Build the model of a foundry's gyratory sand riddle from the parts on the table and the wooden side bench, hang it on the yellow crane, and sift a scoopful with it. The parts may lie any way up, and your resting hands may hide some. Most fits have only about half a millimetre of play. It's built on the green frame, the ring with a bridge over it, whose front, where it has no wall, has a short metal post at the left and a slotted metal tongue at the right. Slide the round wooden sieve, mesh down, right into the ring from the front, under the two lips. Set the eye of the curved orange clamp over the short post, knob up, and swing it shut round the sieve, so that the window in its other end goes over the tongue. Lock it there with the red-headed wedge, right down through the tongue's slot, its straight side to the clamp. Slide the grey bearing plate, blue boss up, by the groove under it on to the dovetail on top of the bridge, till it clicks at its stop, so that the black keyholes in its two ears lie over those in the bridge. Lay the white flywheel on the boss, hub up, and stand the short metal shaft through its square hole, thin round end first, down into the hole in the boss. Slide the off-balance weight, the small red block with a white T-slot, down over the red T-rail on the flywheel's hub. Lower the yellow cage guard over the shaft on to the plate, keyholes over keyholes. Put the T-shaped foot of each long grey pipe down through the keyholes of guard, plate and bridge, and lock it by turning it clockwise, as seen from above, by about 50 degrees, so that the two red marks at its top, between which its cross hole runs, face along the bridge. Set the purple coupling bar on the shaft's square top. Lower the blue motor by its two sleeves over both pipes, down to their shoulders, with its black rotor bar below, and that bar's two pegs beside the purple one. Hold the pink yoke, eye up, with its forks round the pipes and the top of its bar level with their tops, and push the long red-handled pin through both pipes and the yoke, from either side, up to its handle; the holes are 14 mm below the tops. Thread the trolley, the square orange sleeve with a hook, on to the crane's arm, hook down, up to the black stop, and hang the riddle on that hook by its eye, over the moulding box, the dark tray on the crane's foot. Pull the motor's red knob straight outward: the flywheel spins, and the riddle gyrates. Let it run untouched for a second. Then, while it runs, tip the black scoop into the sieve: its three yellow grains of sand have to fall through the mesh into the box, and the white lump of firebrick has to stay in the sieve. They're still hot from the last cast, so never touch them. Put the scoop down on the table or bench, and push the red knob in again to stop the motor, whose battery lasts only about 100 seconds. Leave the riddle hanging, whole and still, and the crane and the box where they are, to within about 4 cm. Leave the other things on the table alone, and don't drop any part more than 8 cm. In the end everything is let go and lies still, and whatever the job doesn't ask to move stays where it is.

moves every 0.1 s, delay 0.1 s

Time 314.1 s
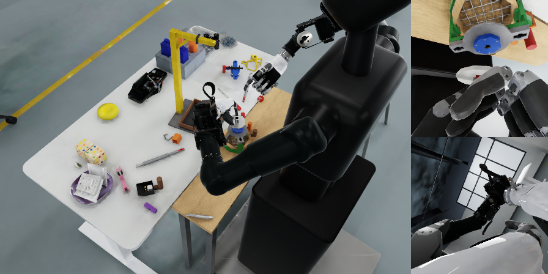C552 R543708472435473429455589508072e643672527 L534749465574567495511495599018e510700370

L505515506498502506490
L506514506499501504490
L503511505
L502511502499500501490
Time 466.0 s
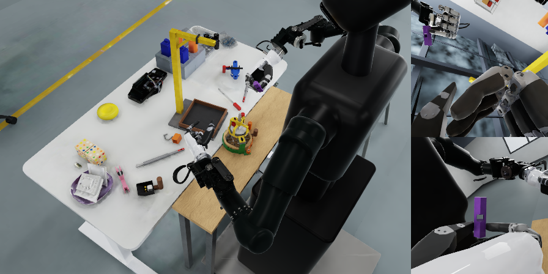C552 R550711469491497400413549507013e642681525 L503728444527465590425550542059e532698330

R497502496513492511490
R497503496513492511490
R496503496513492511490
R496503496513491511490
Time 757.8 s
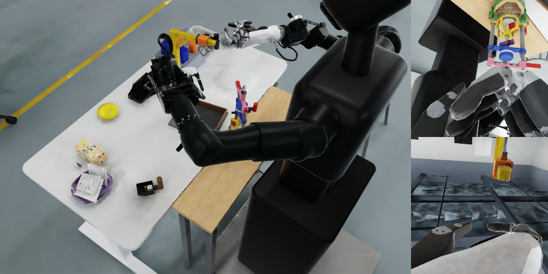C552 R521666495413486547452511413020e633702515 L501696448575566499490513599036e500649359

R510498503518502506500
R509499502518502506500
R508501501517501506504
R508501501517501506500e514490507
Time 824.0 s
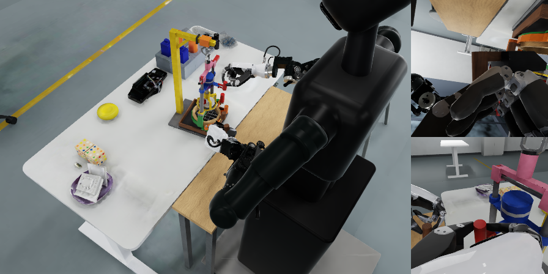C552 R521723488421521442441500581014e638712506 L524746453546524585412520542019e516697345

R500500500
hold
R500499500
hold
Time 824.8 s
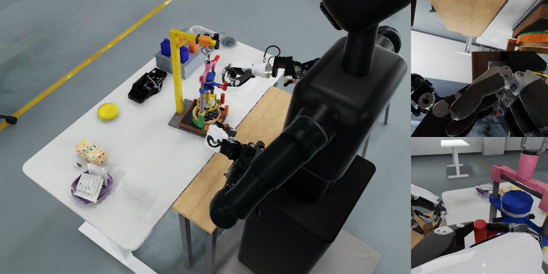C552 R521723488421521442441500581014e638712506 L524746453546524585412520542019e516697345

R496500503
R495500503
R495500501
R495500501
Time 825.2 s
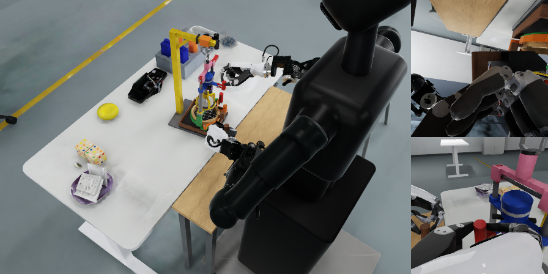C552 R520723489421521442441500581014e637712506 L524746453546524585412520542019e516697345

R496499502
R496499502
R495499502
R495499502
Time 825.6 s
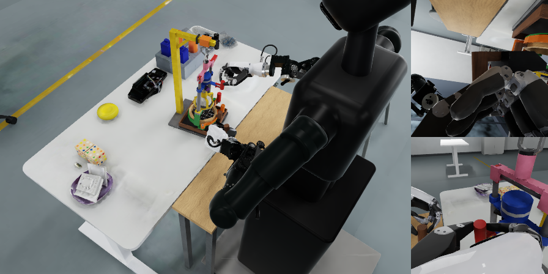C552 R519723489421521442441500581014e635712506 L524746453546524585412520542019e516697345

R495499502
R495499502
R495500502
R497500501500500501524
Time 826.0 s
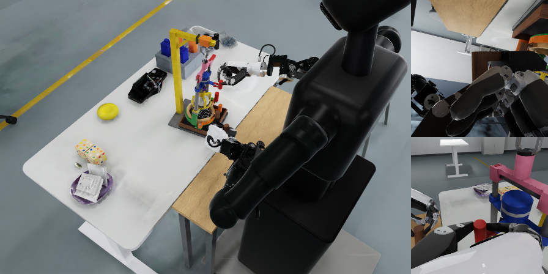C552 R517723490421521442441500581014e634712506 L524746453546524585412520542019e516697345

R499499501500500501524
R499499501500500500516
R499498500
R499497501
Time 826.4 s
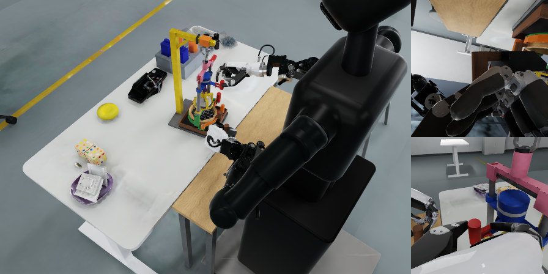C552 R517724490422522442441501580029e634712506 L524746453546524585412520542019e516697345

R499497501
R499498500
hold
hold
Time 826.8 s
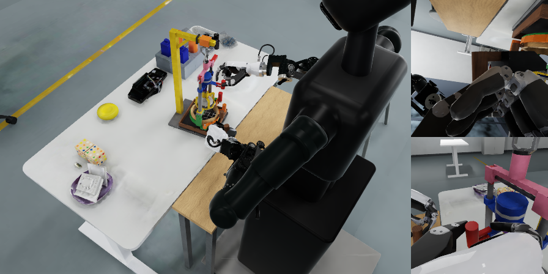C552 R516724490421521442441500581029e634712506 L524746453546524585412520542019e516697345

hold
hold
hold
hold
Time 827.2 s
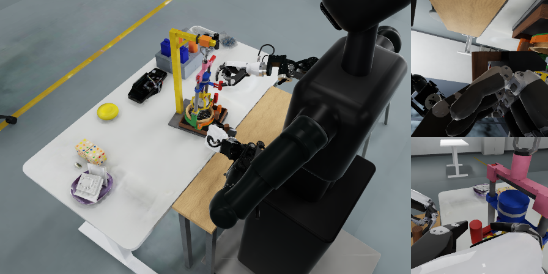C552 R516723490421521442441500580029e633712506 L524746453546524585412520542019e516697345

hold
hold
R505498504
R509497507
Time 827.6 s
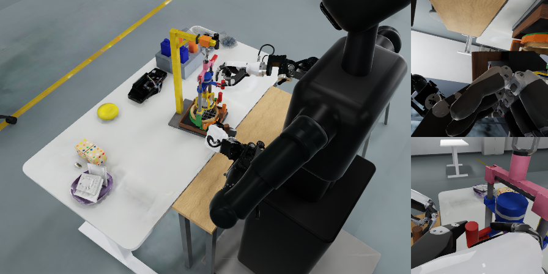C552 R516723490421521442441500580029e634711506 L524746453546524585412520542019e516697345

R512499508
R511500507
R510500506
R509500506
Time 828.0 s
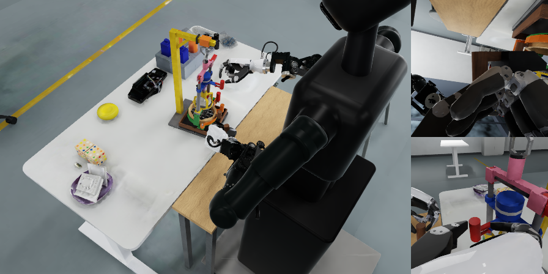C552 R520722493421521442441500580029e637710508 L524746453546524585412520542019e516697345

R508500505
R507500505
R507500504
R507500504
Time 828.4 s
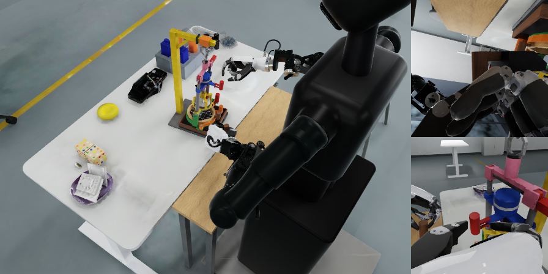C552 R522721495421521442441500580029e640709509 L524746453546524585412520542019e516697345

R506501503
R505501503
R505501502
R505500502
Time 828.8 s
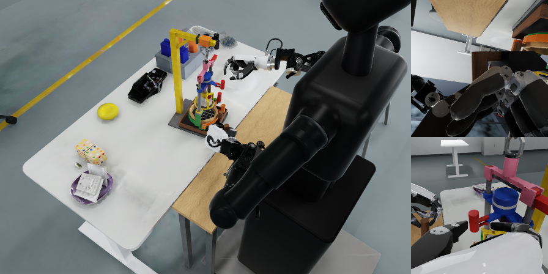C552 R524721496421521442441500581029e642708509 L524746453546524585412520542019e516697345

R505500503
R505500503
R505501503
R505501502e504494505
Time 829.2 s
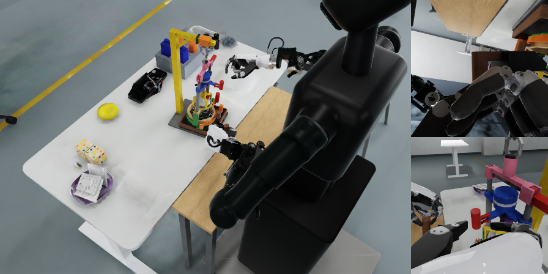C552 R526720497421521442441500581029e644707510 L524746453546524585412520542019e516697345

R505501502e504494506
R504498503
R504498503
R504499503
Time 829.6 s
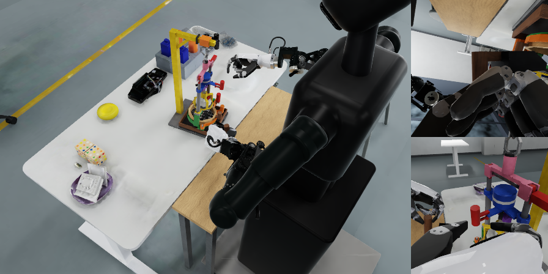C552 R527720498421521442441500581029e645706511 L524746453546524585412520542019e516697345

R503501502
R502501500
hold
hold
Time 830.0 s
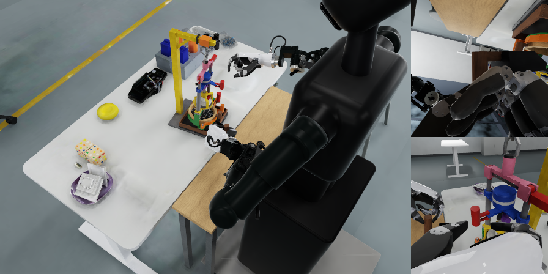C552 R528720499421521442441500580029e646705511 L524746453546524585412520542019e516697345

R501502500
hold
hold
hold
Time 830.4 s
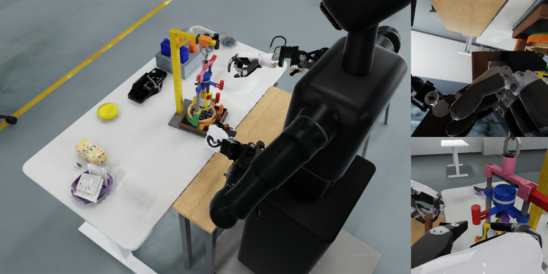C552 R528720499421521442441500580029e646705511 L524746453546524585412520542019e516697345

hold
hold
hold
hold
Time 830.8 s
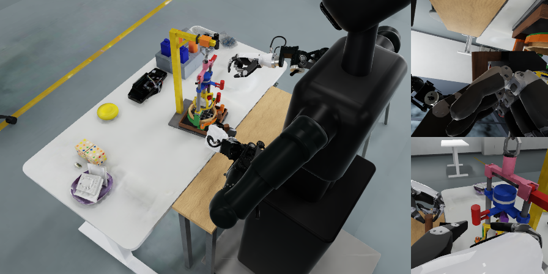C552 R528720499421521442441500580029e646705511 L524746453546524585412520542019e516697345

hold
hold
hold
hold
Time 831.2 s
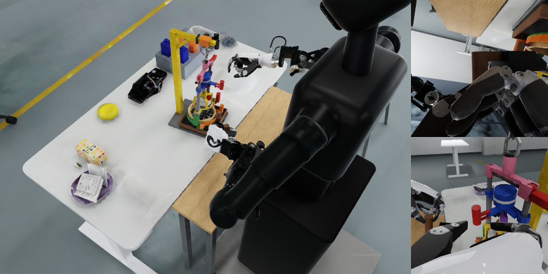C552 R528720499421521442441500580029e646705511 L524746453546524585412520542019e516697345

hold
hold
hold
hold
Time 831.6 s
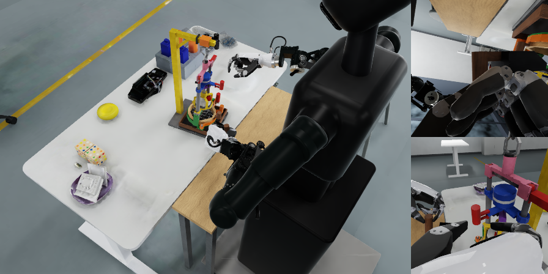C552 R528720499421521442441500580029e646705511 L524746453546524585412520542019e516697345

hold
hold
hold
hold
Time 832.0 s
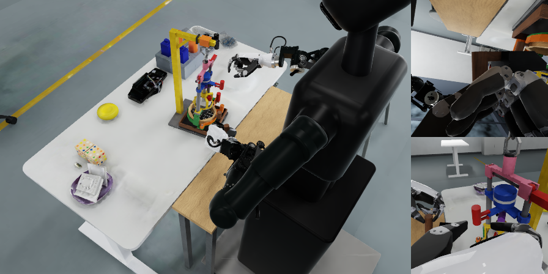C552 R528720499421521442441500580029e646705511 L524746453546524585412520542019e516697345

hold
hold
hold
hold
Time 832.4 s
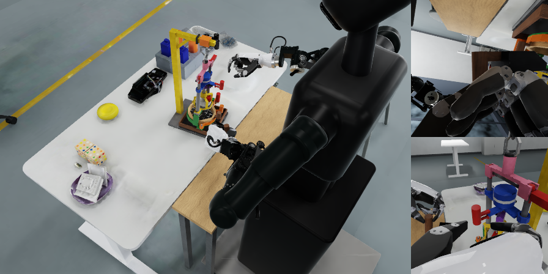C552 R528720499421521442441500580029e646705511 L524746453546524585412520542019e516697345

hold
hold
hold
hold
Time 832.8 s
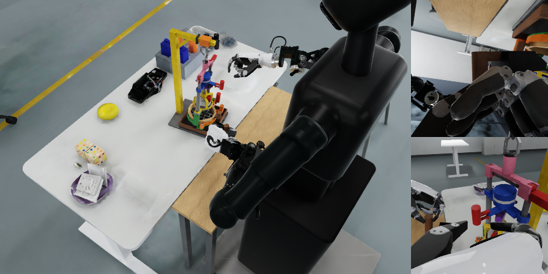C552 R528720499421521442441500580029e646706511 L524746453546524585412520542019e516697345

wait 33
R496501496
R493502493
R492501492
R492500493
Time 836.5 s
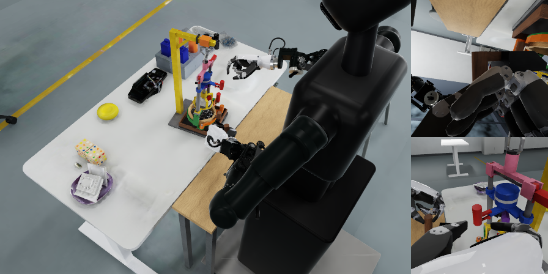C552 R527721497421521442441500580029e644706511 L524746453546524585412520542019e516697345

R492500493
R493500494
R493500494
R495499496
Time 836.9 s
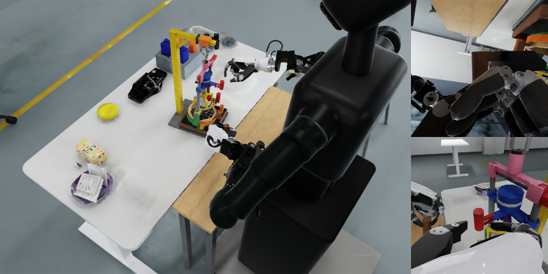C552 R524722494421521442441500580029e642708510 L524746453546524585412520542019e516697345

R495499496
R495500497
R495499496
R495499497
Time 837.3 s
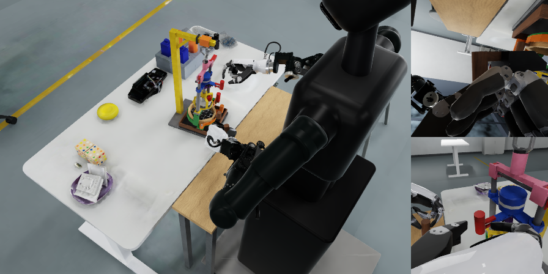C552 R522723493421521442441500580029e640709509 L524746453546524585412520542019e516697345

R496499497
R496499497
R496499497
R496499498
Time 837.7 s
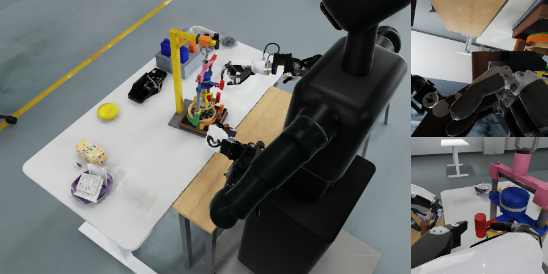C552 R521723491421521442441500580030e638710508 L524746453546524585412520542019e516697345

R496499498
R496500498e496505494
R495500497e496505494
R496501496
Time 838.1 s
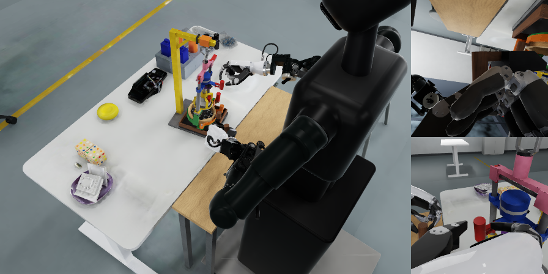C552 R520723491421521442441500580030e637711507 L524746453546524585412520542019e516697345

R496501497
R496499498
R498499499500500501467
R499498500500500501467
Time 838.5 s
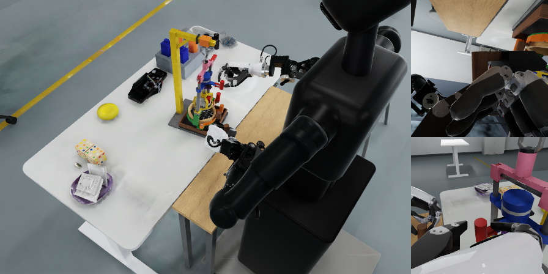C552 R518724490421521442441500580022e635712506 L524746453546524585412520542019e516697345

R500499500501501500489
R500499500500500500489
R499499499500500500489
hold
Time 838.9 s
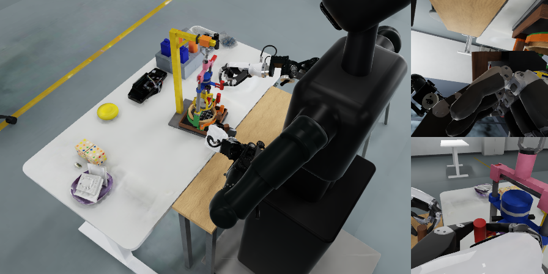C552 R518724489421521442441500581015e635712506 L524746453546524585412520542019e516697345

hold
hold
hold
hold
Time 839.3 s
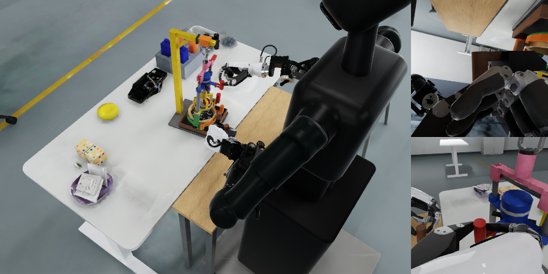C552 R518723489421521442441500581015e635712506 L524746453546524585412520542019e516697345

hold
hold
hold
R499499501
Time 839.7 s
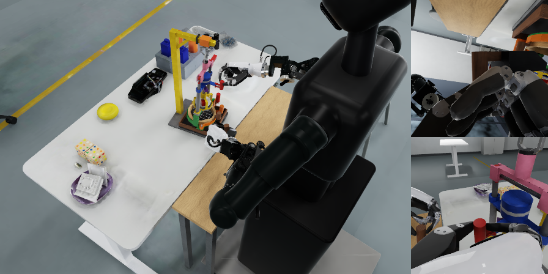C552 R518723489421521442441500581014e635712506 L524746453546524585412520542019e516697345

R497499502
R496500502
R495500502
R496500502
